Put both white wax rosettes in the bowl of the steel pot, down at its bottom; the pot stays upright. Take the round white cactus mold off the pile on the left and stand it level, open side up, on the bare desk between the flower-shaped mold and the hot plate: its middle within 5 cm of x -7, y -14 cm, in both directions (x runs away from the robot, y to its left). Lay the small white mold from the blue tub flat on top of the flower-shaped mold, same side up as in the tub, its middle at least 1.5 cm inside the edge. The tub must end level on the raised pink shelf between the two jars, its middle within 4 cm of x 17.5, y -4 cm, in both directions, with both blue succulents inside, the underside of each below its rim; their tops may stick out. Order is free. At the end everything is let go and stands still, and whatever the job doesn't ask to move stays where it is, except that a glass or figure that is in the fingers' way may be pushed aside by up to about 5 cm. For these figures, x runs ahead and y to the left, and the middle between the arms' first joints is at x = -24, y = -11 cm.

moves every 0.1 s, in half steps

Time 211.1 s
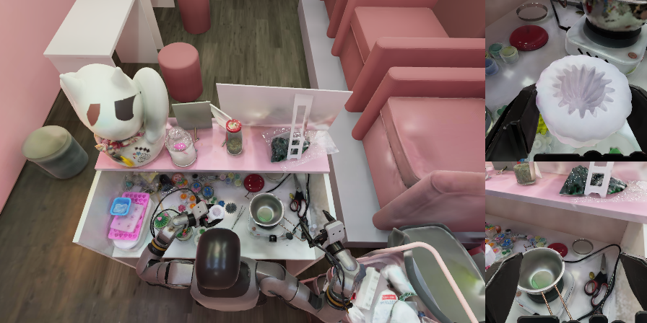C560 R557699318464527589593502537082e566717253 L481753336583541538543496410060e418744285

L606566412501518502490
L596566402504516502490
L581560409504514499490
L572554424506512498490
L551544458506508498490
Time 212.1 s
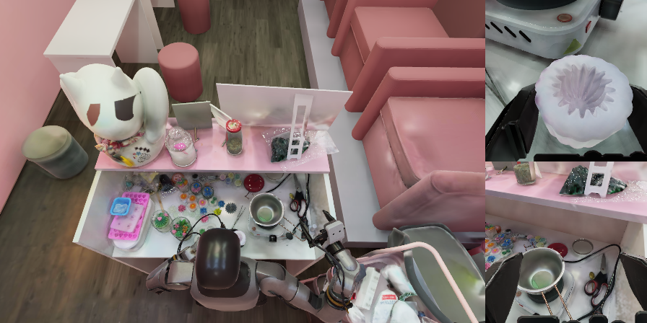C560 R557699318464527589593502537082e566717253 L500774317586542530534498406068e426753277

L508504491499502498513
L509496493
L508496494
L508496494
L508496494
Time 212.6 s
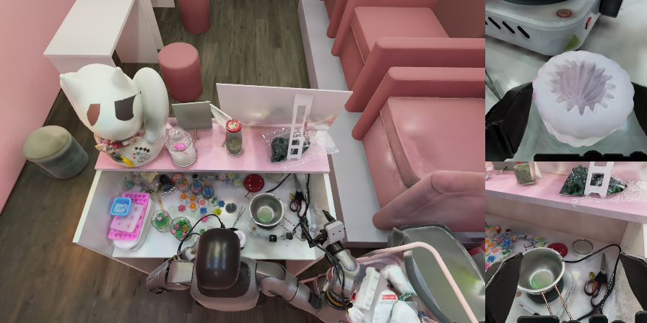C560 R557699318464527589593502537082e566717253 L500774317586541530534498406075e426753277

L508496494
L508496494
L508496494
L508496494
L506498495
L506498495
L506498495
L506496495
L508496497
L508496497
L506496495
L506496495
L506496495
L506496495
L502466496
L498434497
L477420526
L458426550496500501500
L439442581493498501500
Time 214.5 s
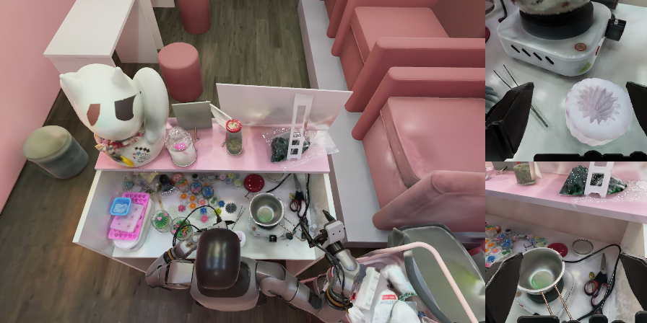C560 R557699318464527589593502537082e566717253 L496762323586542530533499406075e424751282

L430452595490496497500
L414460605489494496500
L406458604489494496500
L395460587488486507500
L390464570482478519500
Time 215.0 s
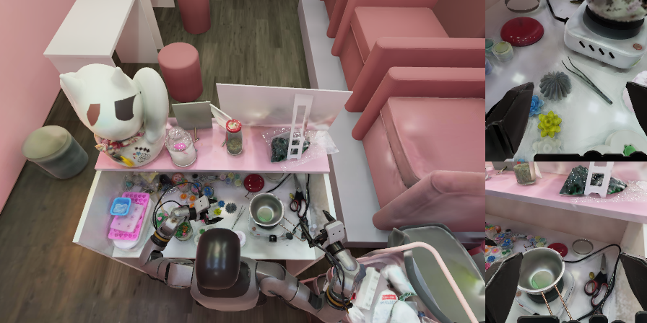C560 R557699318464527589593502537082e566717253 L476754343582548531538493408075e418741293

L383470545475470532489
L379474531469464539489
L373480513466460541483
L370482505466460541488
L368486496468460540483
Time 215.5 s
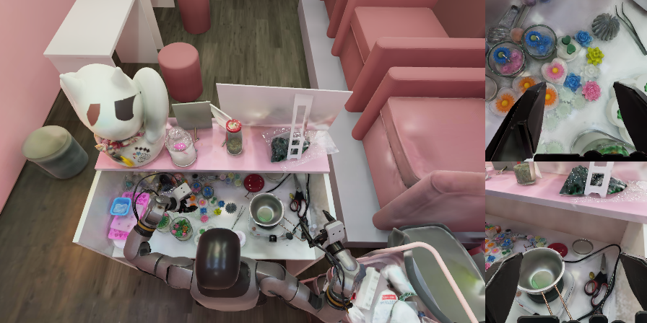C560 R557699318464527589593502537082e566717253 L450748347553578534562492422051e412723295

L367486495471458538488
L360488490478452527494
L356486488485448519500
L355482486489446516500
L356474488492446516500
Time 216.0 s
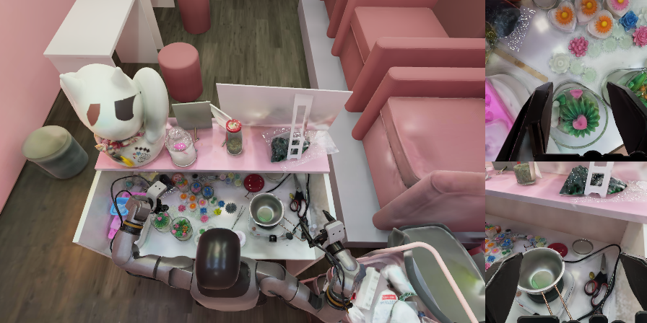C560 R557699318464527589593502537082e566717253 L420746344524591532586495449043e409710291

L353476490494450518500
L348476494493456521500
L361484497493464521500
L375490499493470521500
L396496497492476516500
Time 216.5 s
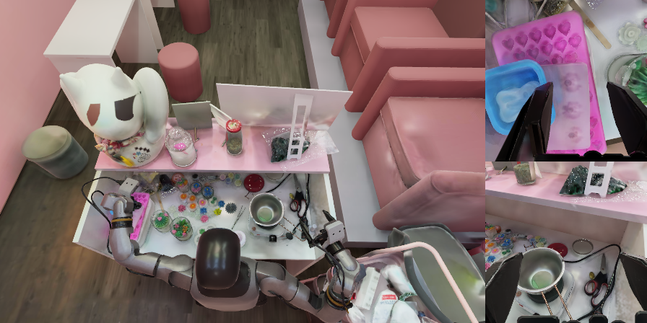C560 R557699318464527589593502537082e566717253 L394743344504595532596505472043e411708294

L406492497494480515500
L418494493493482513500
L428496492494484512500
L451498490496488508500
L473500488496492505500
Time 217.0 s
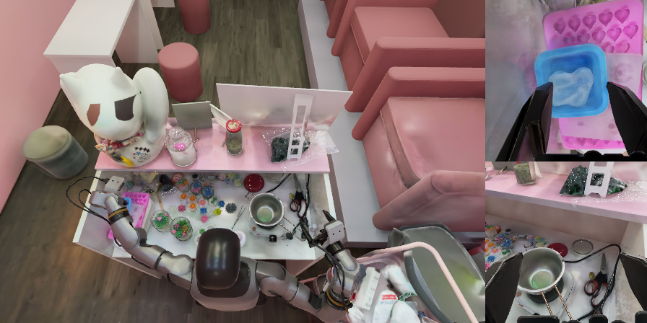C560 R557699318464527589593502537082e566717253 L381742344495596529597511481043e414707302

L487498490497494502500
L494496495
L495496496
L497496500
L497496500
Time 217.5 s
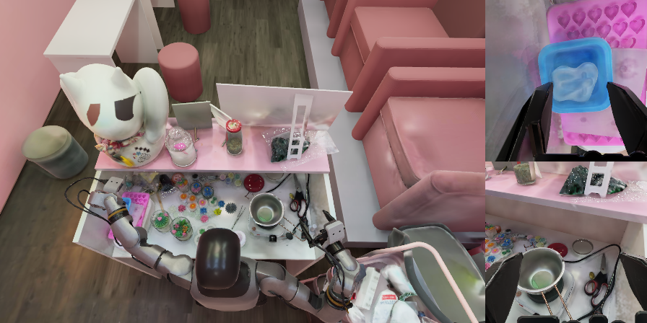C560 R557699318464527589593502537082e566717253 L380742344494596528598512482043e415707303

L497496500
L497496500
L497496500
hold
L497496500
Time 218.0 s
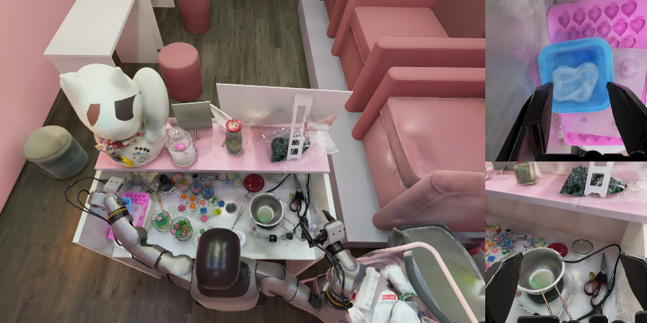C560 R557699318464527589593502537082e566717253 L380742344494596528598512482043e415707303

L497496500
hold
hold
hold
L498506501503500500500
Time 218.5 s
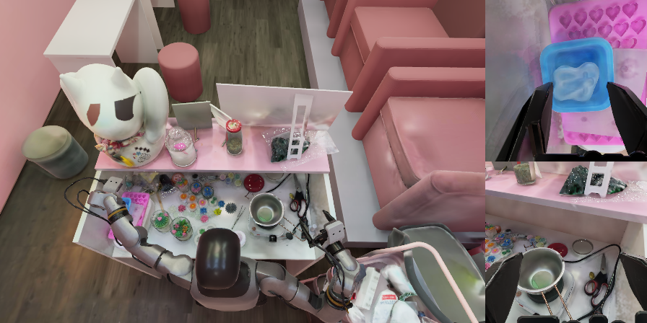C560 R557699318464527589593502537082e566717253 L380742344493596528598512483043e415707303

L497516502506500501500
L499522508509500498500
L501518512512500496500
L502508509510500497500
L503502508506502498500
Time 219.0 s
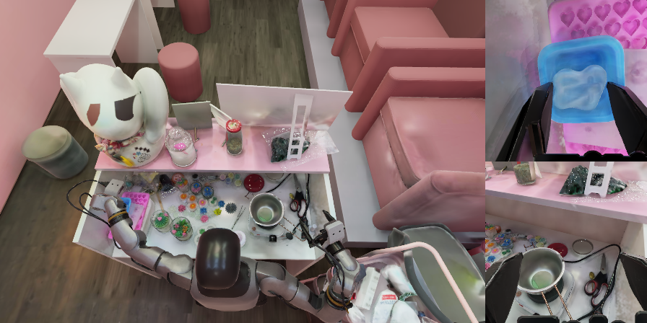C560 R557699318464527589593502537082e566717253 L379746344492595530598513482043e413710301

L501496504
L500496503
hold
hold
hold
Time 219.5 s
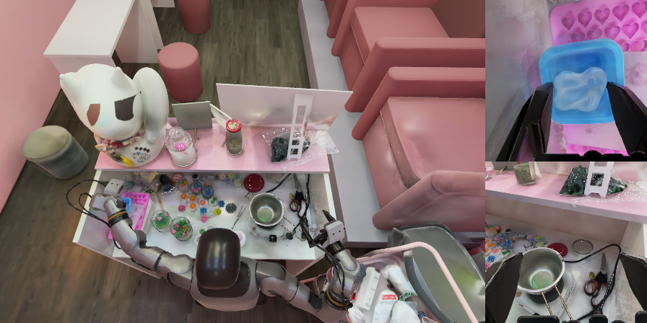C560 R557699318464527589593502537082e566717253 L379746344493595531598513482043e413710301

hold
L501502502503498498500
L501508502
L500512500
L500510500
L500510500
L500510500
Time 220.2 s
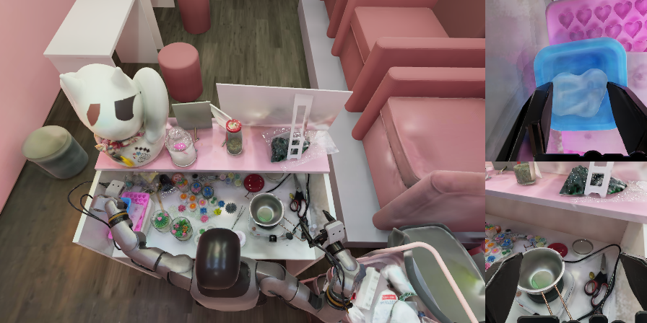C560 R557699318464527589593502537082e566717253 L379749344493595531598513483043e413711300

L500512500
L498512501
L498510501503498498494
L500508500502498499494
L500506500
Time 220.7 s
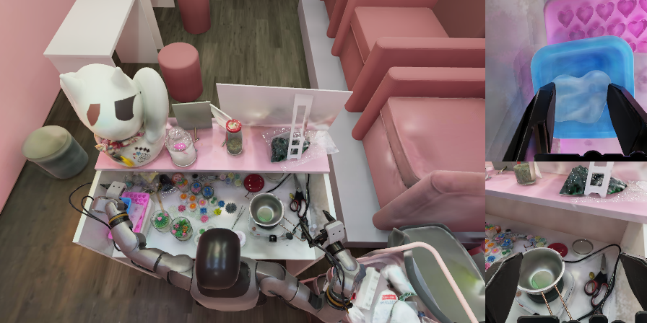C560 R557699318464527589593502537082e566717253 L379751344493595532598513483038e413712300

hold
hold
hold
L500502500500500497462
L500502500502500499462
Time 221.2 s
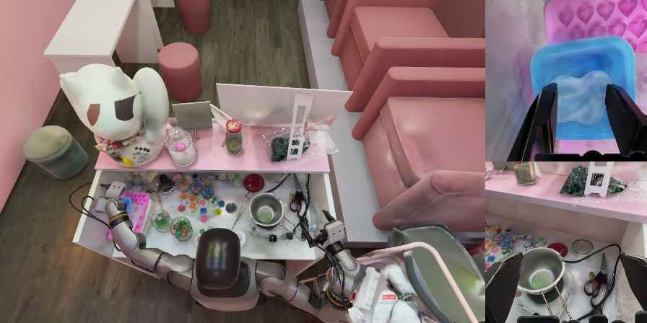C560 R557699318464527589593502537082e566717253 L379751344494594532598512484035e413712300

L500500500500500500466
L502502499500502500466
L502500499499500498466
L502484499
L500468497
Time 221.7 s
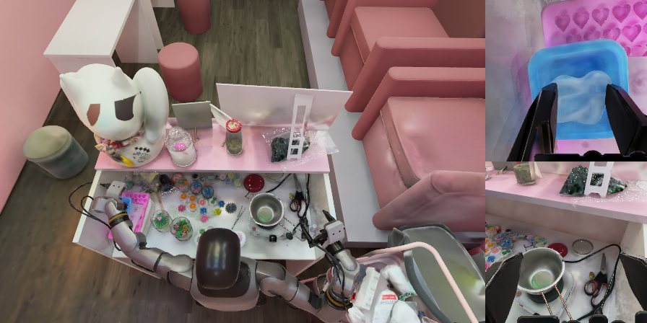C560 R557699318464527589593502537082e566717253 L380750345496594534598510483035e413711300

L498452497
L497444492
L494462489495498504490
L494488489494498505490
L495502491495500504490
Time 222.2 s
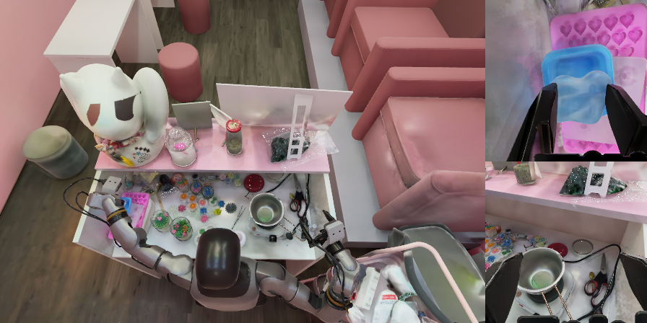C560 R557699318464527589593502537082e566717253 L380741345495594533598511483035e414708302

L496500495
L498500497
hold
hold
hold
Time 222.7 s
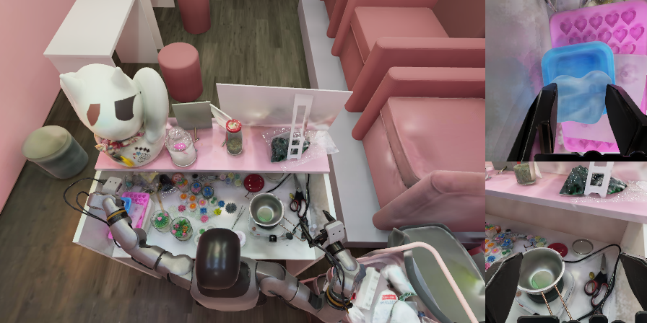C560 R557699318464527589593502537082e566717253 L380742345495594532598511483035e414708301

hold
L518488496500504500490
L536478495500510500490
L563478499502520499490
L582482505503530498490
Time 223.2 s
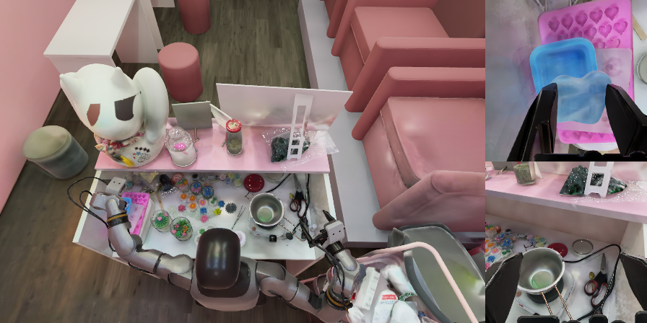C560 R557699318464527589593502537082e566717253 L385739343495595531596513476035e411707296

L595486505503538498490
L603486509503542498490
L622488507503552498490
L634488502503558498490e498482478
L641490489506564498490e498480478
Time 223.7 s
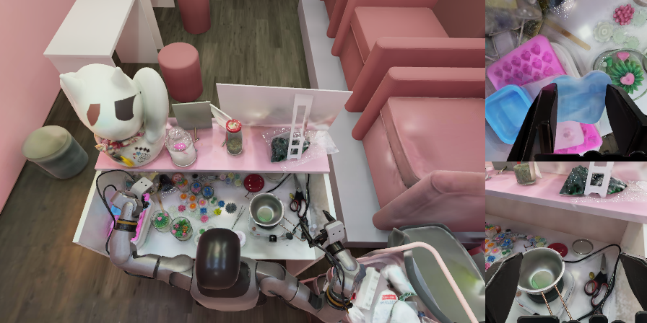C560 R557699318464527589593502537082e566717253 L409737343507595532581513443035e410706290

L644498477500568497490
L634508464498570497490
L624496467503572498490
L611498460504572499490
L607500455504572499490
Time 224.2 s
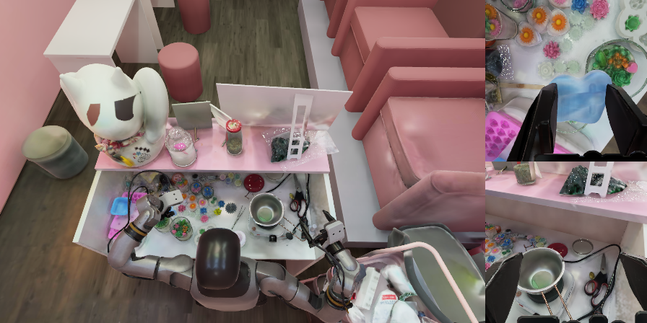C560 R557699318464527589593502537082e566717253 L436739334523595522540511409035e410704288

L598510454503572498490
L592516456503572498490
L583528461503572498490
L577534465503572498490
L565548470502572499490
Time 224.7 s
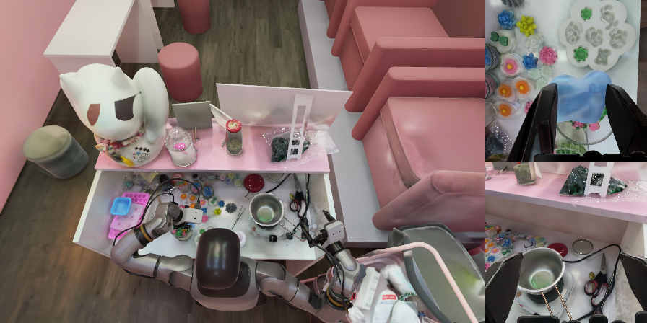C560 R557699318464527589593502537082e566717253 L455745325533594506486511401035e410708292

L557556476503572500490
L548566480503570500490
L543570484506570501490
L536572487504566502490
L533572490504564502490
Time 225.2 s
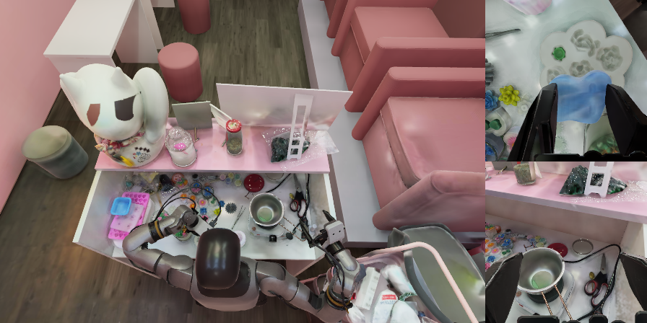C560 R557699318464527589593502537082e566717253 L465760320532594488438512422035e413718300

L519566495504540502490e516528523
L504560499502518503490e507516509
L498544501
L501532504
L502516503502502499518
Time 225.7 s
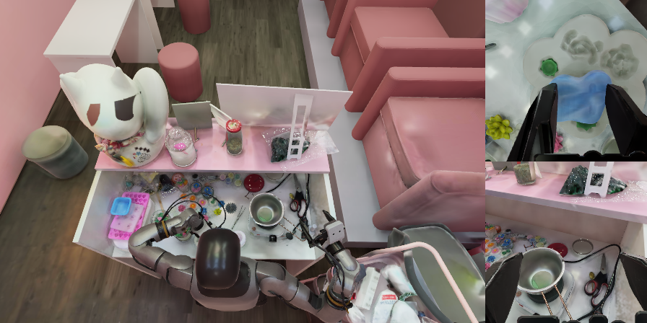C560 R557699318464527589593502537082e566717253 L467771319529594485429511431036e415723302

L502506503502500499518
L502500503502500499514
hold
hold
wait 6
L495460504506506501500
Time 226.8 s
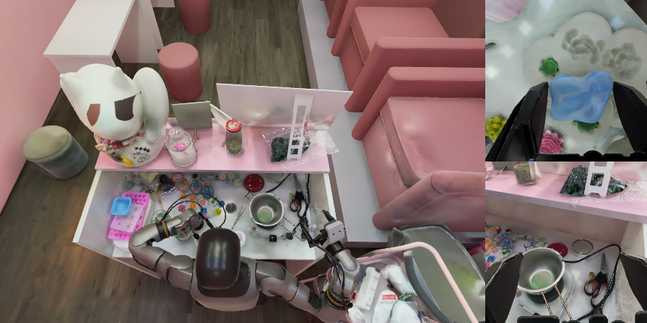C560 R557699318464527589593502537082e566717253 L466771320529595486429511431051e415723303

L490420503510510503500
L488428527521526511500
L491460550529540518500
L490500579540548525490
L486520592545548528490
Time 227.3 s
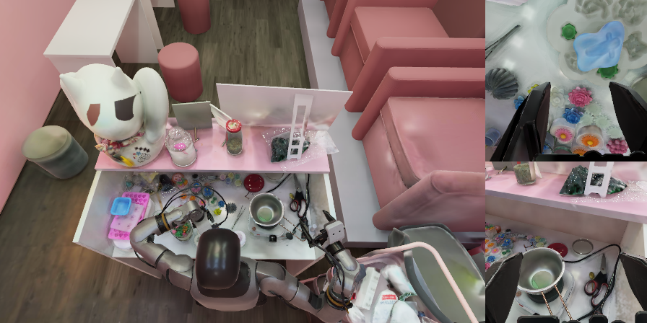C560 R557699318464527589593502537082e566717253 L465761330518598501413516454044e417718307

L476536600541542529494e527494535
L465542605536534527500e526492530
L455544586524520524500
L452544565515512519500
L467524539509504511500
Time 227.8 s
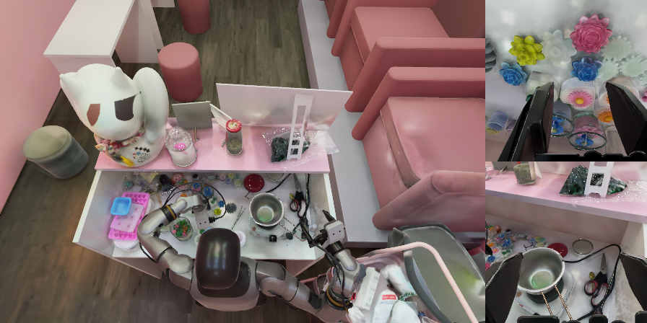C560 R557699318464527589593502537082e566717253 L459769349504598520404509475041e422719312

L484510518504502505500
L496500505
hold
hold
hold
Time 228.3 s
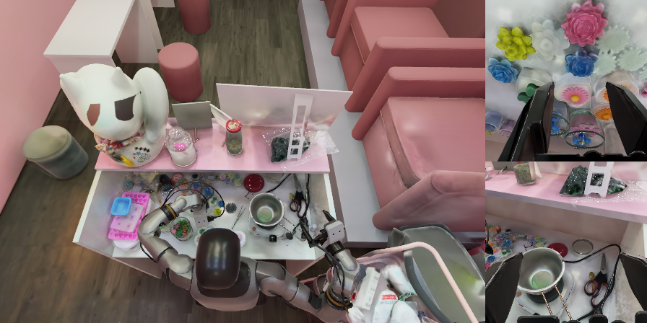C560 R557699318464527589593502537082e566717253 L457770350503598520403508476041e422719312

hold
L500516503
L500532503501500502500
L498538504
L495532504
L497526502
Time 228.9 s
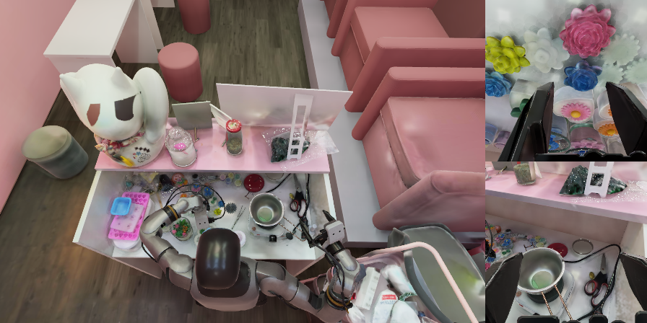C560 R557699318464527589593502537082e566717253 L457776350502598521403507476041e423722313

L497526502
L498516501
L496508501
L497504500498498501460
L497504500498498501460
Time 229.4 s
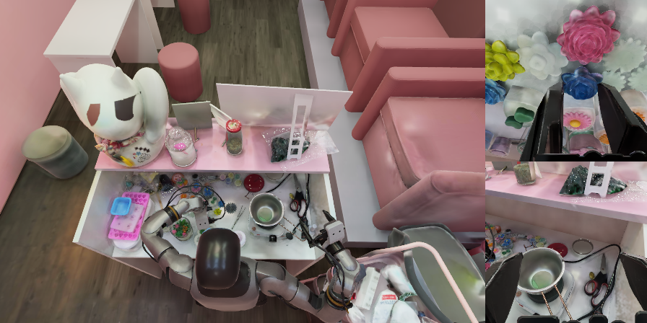C560 R557699318464527589593502537082e566717253 L457778351502598521403507476025e424723313

L499504498498498501474
L500502497500500500476
L499502498500500500476
L498502497500500500476
L500492497
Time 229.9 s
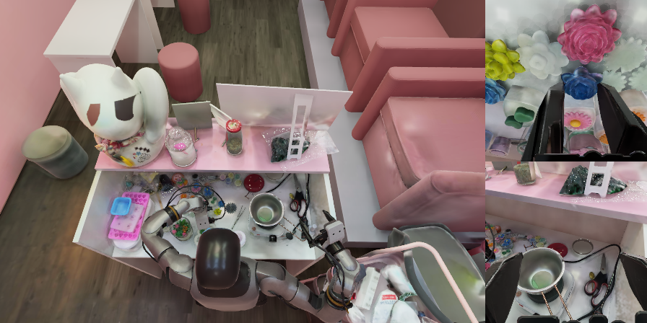C560 R557699318464527589593502537082e566717253 L457778351502598521403507476025e424723313

L505480496
L504458499
L507438499
L506452498
L505478496
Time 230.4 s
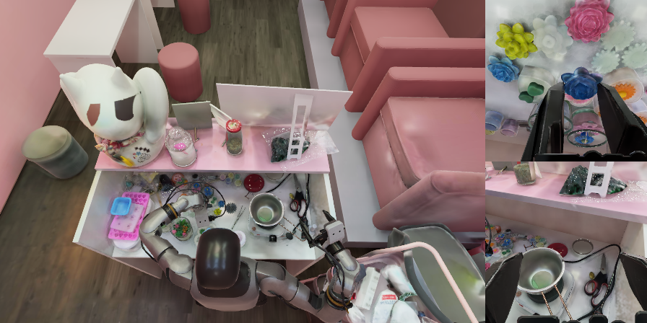C560 R557699318464527589593502537082e566717253 L458770351501598522403506476025e423719313

L503494498
L502494499
L500494500
L503494500
L503496500
L503496500
L503496500
L503496500
L503496500
L501496502
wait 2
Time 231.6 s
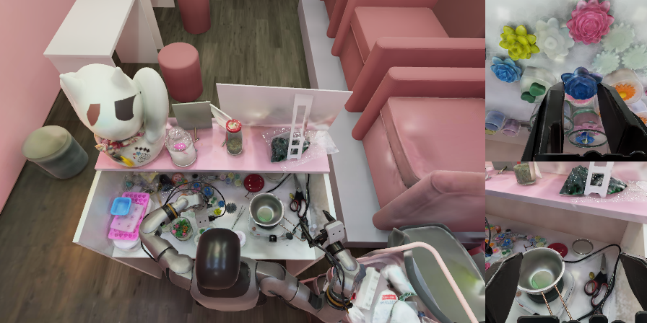C560 R557699318464527589593502537082e566717253 L458770350502598521403507476025e422719312

hold
L480482500502488496490
L460466501505478494490
L432438500511458489490
L418422498515448486490
L402418498516442485490
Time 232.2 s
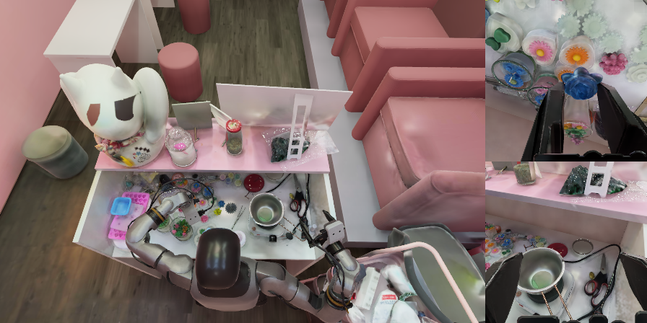C560 R557699318464527589593502537082e566717253 L443758351499596529414514451025e415713303

L399424500515446483490
L390436502513444485490
L386442503512442486490
L377450505510440487490
L372454505510440487490
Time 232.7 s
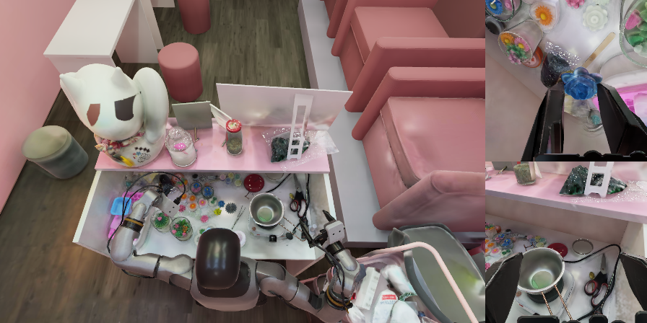C560 R557699318464527589593502537082e566717253 L418744351493592538445528421025e410705290

L367460505512438486490
L364462502512436486490
L364472494513434487490
L367480489515434486490
L383502480517434486490
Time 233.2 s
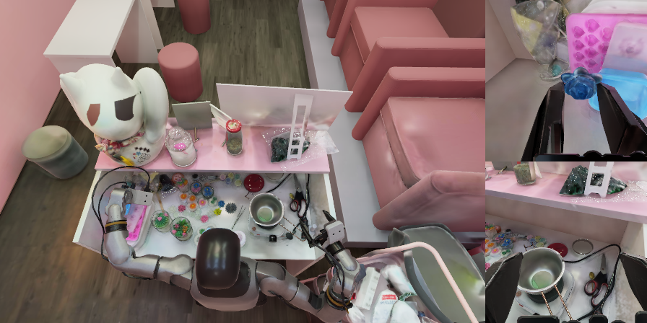C560 R557699318464527589593502537082e566717253 L390737350482589542490541409025e410704288

L395516473519432485490
L421522473514444489490
L439520477511454491490
L462514484505472496490
L479510486500486497490
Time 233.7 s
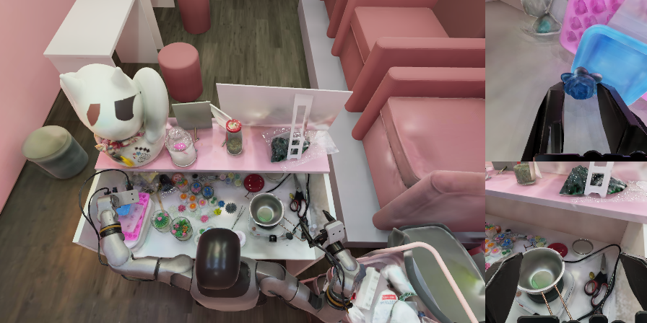C560 R557699318464527589593502537082e566717253 L378739347475586544522549416025e409704286

L488506491498494501490
L491506492
L491508492
L490508490
L490508490
L491508489
L491506489
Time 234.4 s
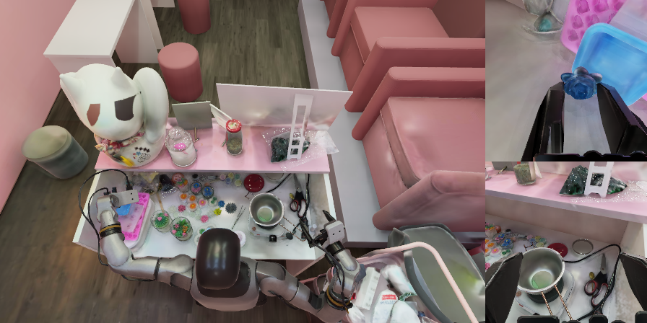C560 R557699318464527589593502537082e566717253 L378739347475586544523550416025e409704286

L491506489
L491506492
L490506490
L490506490
L493508491
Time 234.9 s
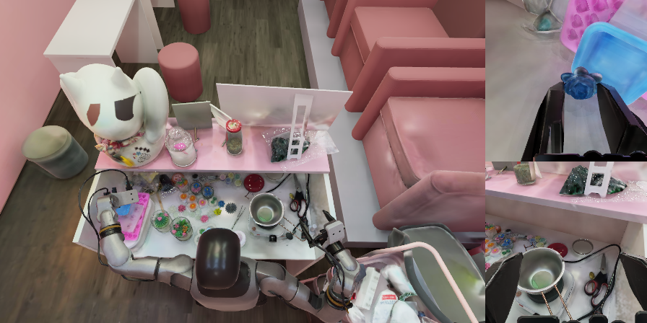C560 R557699318464527589593502537082e566717253 L378739347475586544523550416025e409704286

L493506491
L490522490
L486538488496496501490
L485548487493496501490
L487546490494496502490
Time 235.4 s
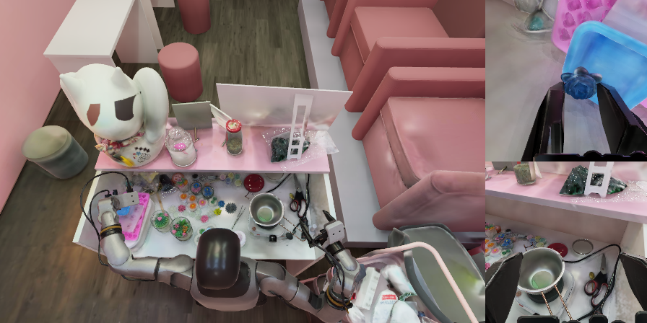C560 R557699318464527589593502537082e566717253 L377745346474587543523549416025e409705286

L488544491496496501490
L491542492
L494528492497498500514
L491516492497496502511
L493508491497498502508
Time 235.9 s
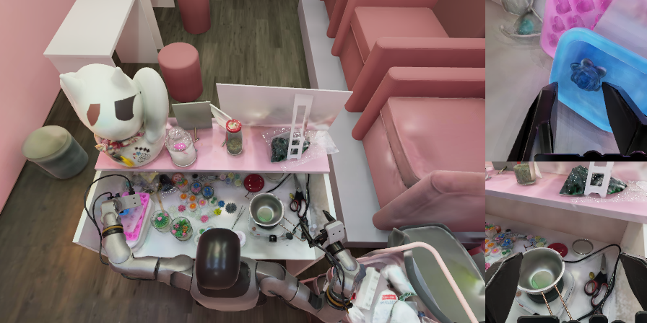C560 R557699318464527589593502537082e566717253 L377750346474587543524548416035e409706287

L493508491
L491508489
L490508490
L490508490
L489506489
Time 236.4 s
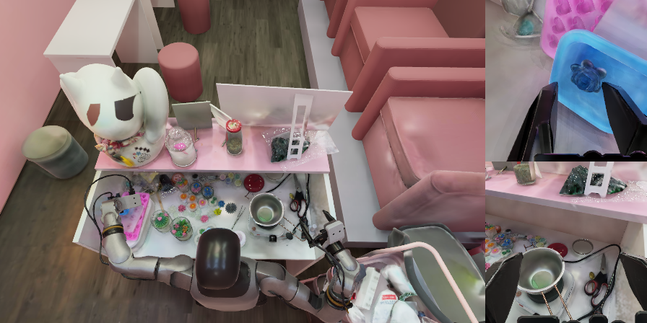C560 R557699318464527589593502537082e566717253 L377750347474587543524548416035e409706287

L491506489
L491508489
L491508489
L491508489
L491506489
L489506489
L489506489
L489506489
L491506489
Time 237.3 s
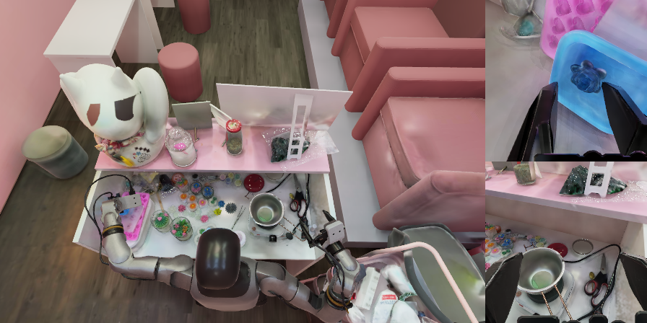C560 R557699318464527589593502537082e566717253 L377750347474587543523548416035e409706287

L491506489
L491506489
L489506489
L489506489
L490506490
L493506491
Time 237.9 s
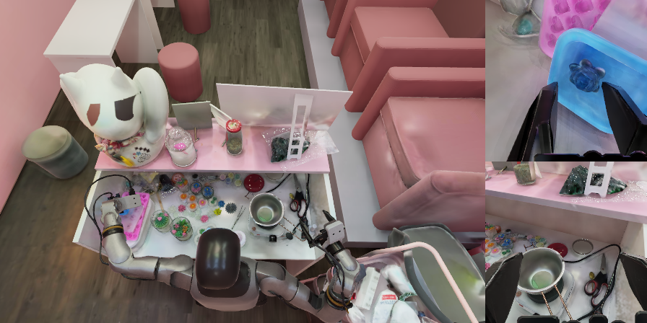C560 R557699318464527589593502537082e566717253 L377750346474587542524548416035e409706287

L493504491
L494504492
L492504493
L495474491
L499442488
L532430495486514508500
L562440502474530515500
L594476513468538520500
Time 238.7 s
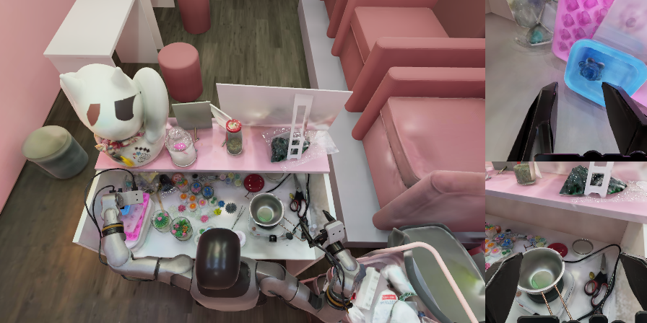C560 R557699318464527589593502537082e566717253 L384739347476589537513541410035e410704287

L612506520469538519500
L615536524474526512500
L615548527479516506500
L609560529484506505514
L602564527486504505514
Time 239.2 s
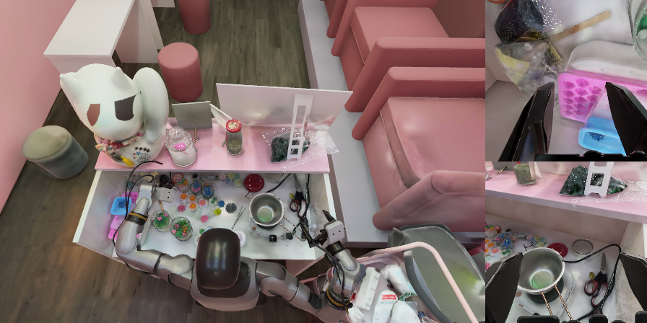C560 R557699318464527589593502537082e566717253 L411748353478594524494524403044e412709298

L598570525486504505507
L594572523485504504500
L564580501477492513500
L534586481470478523500
L490568467474470528500
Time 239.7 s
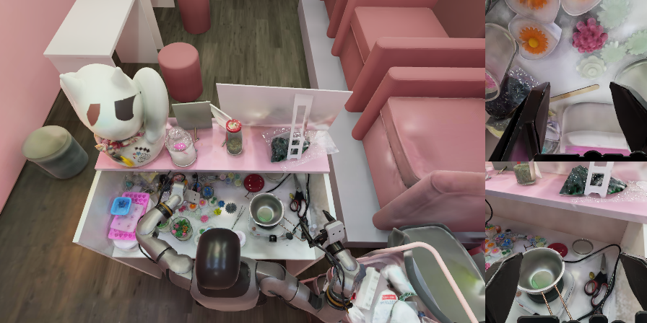C560 R557699318464527589593502537082e566717253 L430766354472596506495505400048e421718312

L466548463478474527500
L465522474489484519500e505496506
L484510489495494509500e504492505
L495502496
L496502498
